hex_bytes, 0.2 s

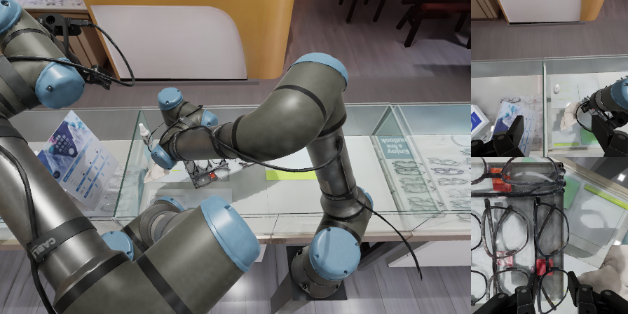R -200 896 630, 0 100 0, -90 0 -44, 44. L -380 496 570, 0 87 49, 100 0 0, 88. Camera 916, 0 82 57, 100 0 0

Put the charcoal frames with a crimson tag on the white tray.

803800812800800800F44800800800800800800000
